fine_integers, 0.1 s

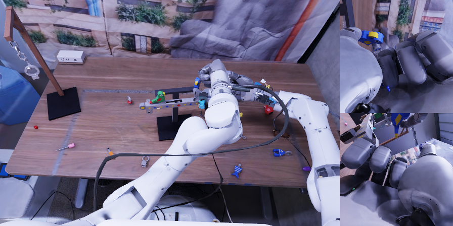R 612 -133 311, -16 85 50, -41 -52 75, 38, tips -52 -140 241, -48 -186 240, -19 -135 143, 4 -133 146, 21 -137 140. L 550 -52 323, 45 74 -49, 89 -31 35, 23, tips -79 150 215, -80 185 217, -35 141 113, -14 141 110, 7 145 107. Camera 30 10 881, 58 4 -81, 6 -100 0
61240,-13324,31119,-4915,13515,24625,3840,-5196,-14025,24061,-4794,-18630,24012,-1880,-13516,14336,428,-13261,14617,2118,-13676,13967,54962,-5239,32300,-18667,-16336,-13751,2312,-7864,15030,21515,-8023,18476,21673,-3503,14150,11336,-1359,14132,10951,711,14512,10720

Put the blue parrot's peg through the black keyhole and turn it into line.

61224,-13309,31106,-4922,13509,24633,4016,-5185,-14048,24056,-4768,-18552,23995,-1879,-13514,14339,430,-13258,14624,2118,-13675,13967,54793,-5092,31444,-18611,-16277,-13923,0,-7892,14981,21530,-8041,18514,21679,-3503,14150,11336,-1360,14134,10948,710,14517,10714
